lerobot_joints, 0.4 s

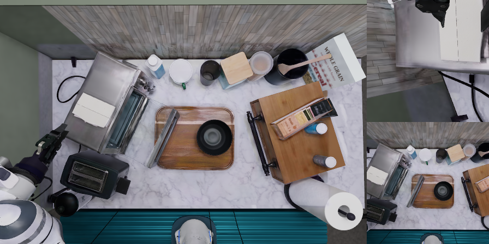R joints 47 11 12 -104 -57 117 21, 512 469 326, 70 -16 -69, -61 35 -71, 37. Camera 516 53 1063, 3 0 -100, 0 -100 0
{"j1.pos": 47.0, "j2.pos": 10.6, "j3.pos": 11.5, "j4.pos": -103.8, "j5.pos": -57.3, "j6.pos": 117.0, "j7.pos": 20.8, "grip.pos": 42}

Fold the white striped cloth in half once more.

{"done": true}
